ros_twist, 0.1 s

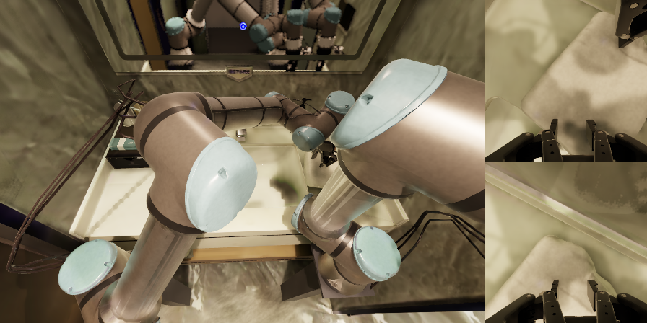R 352 -501 89, 4 -8 -100, -88 -47 0, 42. L 378 -339 89, 8 -14 -99, -88 -47 0, 42. Camera -113 4 751, 60 -5 -80, -5 -100 2

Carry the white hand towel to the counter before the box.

right_twist: {linear: {x: 0.000, y: 0.000, z: 0.000}, angular: {x: 0.00, y: 0.00, z: 0.00}}
right_gripper: {position: 0.042}
left_twist: {linear: {x: -0.002, y: 0.000, z: -0.014}, angular: {x: 0.03, y: 0.01, z: 0.00}}
left_gripper: {position: 0.042}
